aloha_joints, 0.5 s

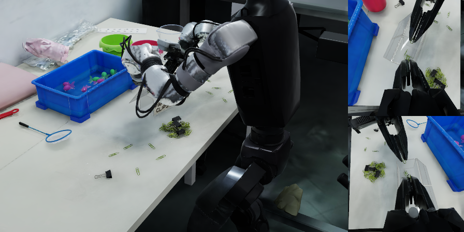R joints -36 -32 17 3 2 36 65, 305 -58 89, 21 74 -65, 95 -31 -4, 5. L joints -52 23 -31 8 9 46 -68, 309 2 90, 9 -61 -79, -99 -16 1, 6. Camera -390 1056 759, 43 -74 -52, -86 -51 0
[-0.911, 0.403, -0.533, 0.135, 0.160, 0.803, -1.182, 0.08, -0.636, -0.559, 0.294, 0.050, 0.032, 0.620, 1.132, 0.07]

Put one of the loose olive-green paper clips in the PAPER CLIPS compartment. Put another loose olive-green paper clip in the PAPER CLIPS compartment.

[-0.931, 0.371, -0.554, 0.142, 0.172, 0.834, -1.162, 0.00, -0.652, -0.524, 0.322, 0.067, 0.013, 0.604, 1.098, 0.00]
